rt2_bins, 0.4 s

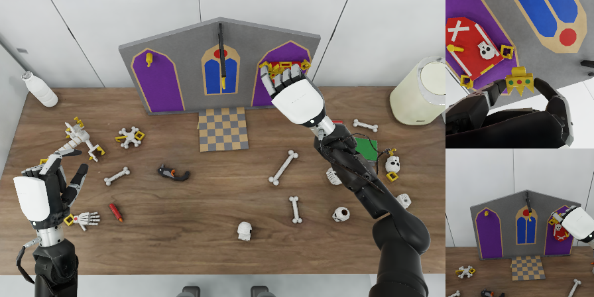R 604 -124 270, 97 15 -17, -3 82 57, 39, tips -10 125 179, -7 185 173, -12 129 110, -34 125 105, -51 127 109. L 399 317 231, 75 -58 -32, 45 9 89, 26, tips 52 133 170, 48 180 163, 41 131 105, 62 128 97, 78 128 96. Camera 149 0 849, 41 0 -91, -1 -100 0

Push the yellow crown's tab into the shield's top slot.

0 149 116 133 80 107 114 255 128 128 128 128 128 128 128 128 128 128 128 128 128 128 128 128 128 128 128 128 128 170 128 128 128 128 129 128 128 128 128 128 128 128 128 128 128
